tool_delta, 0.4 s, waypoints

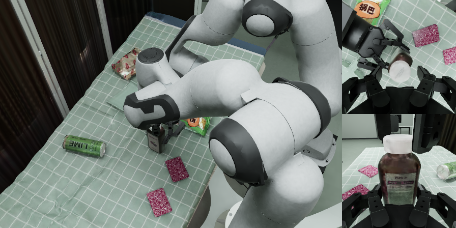R -51 1110 653, -51 31 -80, -84 0 53, 57. L -51 1019 651, 0 100 0, 7 0 -100, 68. Camera 1183, 0 83 56, 100 0 0

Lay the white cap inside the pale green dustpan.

R500500500500500500468 L501500498500500499456
